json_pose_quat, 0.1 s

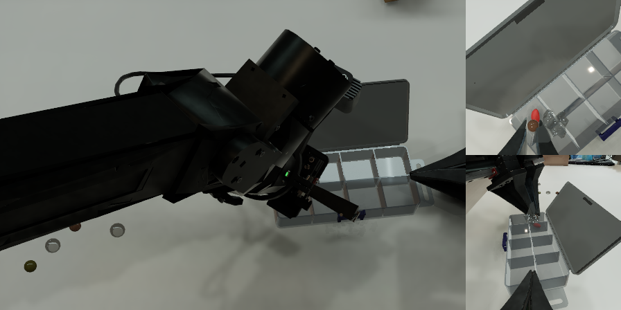R 354 -184 29, 9 97 -23, 100 -9 0, 0. L 357 -55 31, 37 -25 -89, -57 -82 0, 10. Camera 5 0 695, 49 -1 -87, -1 -100 0
{"right": {"position": [0.354, -0.184, 0.029], "rotation": [0.421, -0.578, -0.528, -0.458], "gripper": 0.000}, "left": {"position": [0.357, -0.055, 0.031], "rotation": [0.067, 0.928, -0.291, 0.221], "gripper": 0.010}}

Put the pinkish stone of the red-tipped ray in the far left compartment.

{"right": {"position": [0.350, -0.186, 0.017], "rotation": [0.410, -0.591, -0.540, -0.437]}, "left": {"position": [0.357, -0.053, 0.038], "rotation": [0.069, 0.927, -0.291, 0.224], "gripper": 0.025}}
